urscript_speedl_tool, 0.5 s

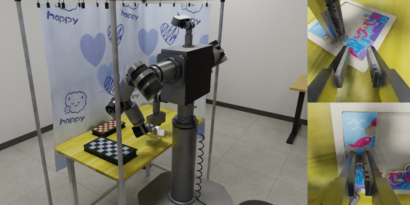R 17 887 1772, -1 100 -1, 74 1 67, 8. L 35 884 1725, 23 61 76, 96 0 -29, 20. Camera 901, 0 34 94, 100 0 0

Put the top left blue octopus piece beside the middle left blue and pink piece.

speedl(in_tool([0.004, 0.001, -0.007, 0.00, 0.00, 0.00]), a=5) # right
rq_move(240) # right
speedl(in_tool([0.000, 0.000, 0.000, 0.00, 0.00, 0.00]), a=5) # left
rq_move(190) # left
